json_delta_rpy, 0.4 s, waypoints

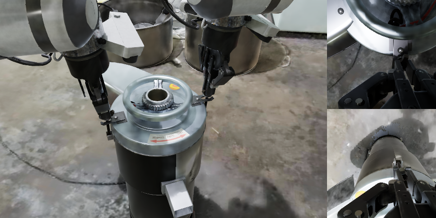R 452 -151 -22, -3 10 -99, -97 -23 0, 13. L 392 87 -22, 4 -9 -99, -97 -22 -2, 13. Camera -130 -3 428, 75 -5 -66, -8 -100 -1

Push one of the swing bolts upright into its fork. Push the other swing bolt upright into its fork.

{"right": {"position": {"x": -3.6, "y": 14.1, "z": 0.3}, "rotation": {"roll": -5.6, "pitch": -1.6, "yaw": 0.6}, "grip": 0.00}, "left": {"position": {"x": 2.2, "y": -7.5, "z": -1.7}, "rotation": {"roll": 5.3, "pitch": 2.4, "yaw": 0.9}, "grip": 0.01}}
